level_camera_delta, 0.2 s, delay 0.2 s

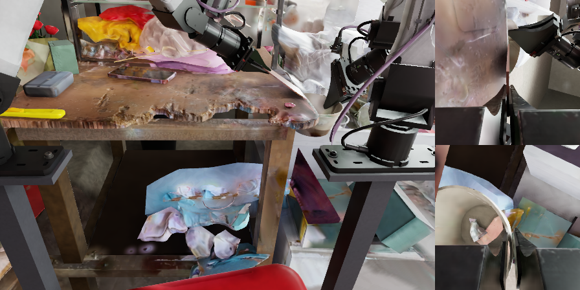R 314 314 779, -47 70 54, 87 26 43, 7. L 120 210 732, 77 47 43, 52 -85 0, 2. Camera 274, 2 51 86, 100 -3 0

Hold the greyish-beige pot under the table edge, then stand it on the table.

R500500500500500500493 L520512505498494502498
